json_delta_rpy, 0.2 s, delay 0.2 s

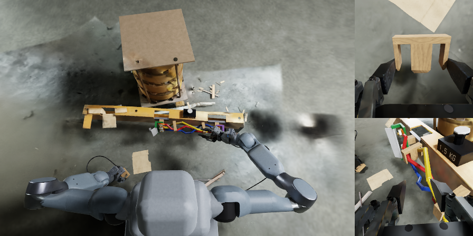R 404 -195 377, 34 80 -50, 90 -42 -7, 41. L 167 370 80, 16 -19 -97, -72 -69 2, 72. Camera 57 -22 1546, 36 -2 -93, -2 -100 1

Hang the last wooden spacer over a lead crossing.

{"right": {"position": {"x": -16.6, "y": 40.3, "z": -27.0}, "rotation": {"roll": 0.5, "pitch": 4.0, "yaw": -8.4}, "grip": 0.39}, "left": {"position": {"x": 24.4, "y": -44.3, "z": 17.3}, "rotation": {"roll": -5.5, "pitch": -4.4, "yaw": -0.2}, "grip": 0.58}}
